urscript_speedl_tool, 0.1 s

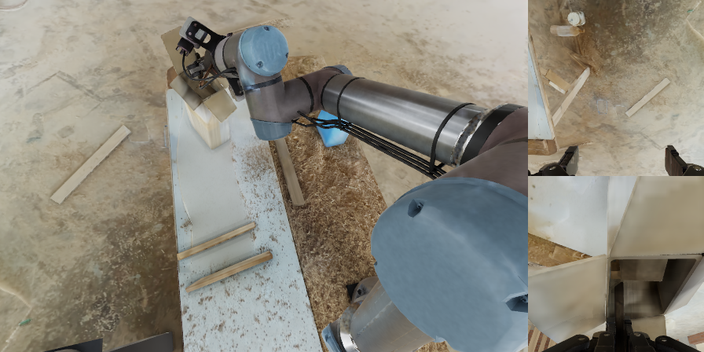R -114 504 562, -48 64 60, -78 0 -63, 11. L -500 340 205, -9 88 47, -98 1 -21, 87. Camera 773, 8 89 44, 100 -9 0

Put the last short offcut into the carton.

speedl(in_tool([-0.011, 0.000, -0.008, -0.02, 0.04, 0.03]), a=5) # right
rq_move(184) # right
speedl(in_tool([0.000, 0.000, 0.000, 0.00, 0.00, 0.00]), a=5) # left
rq_move(0) # left
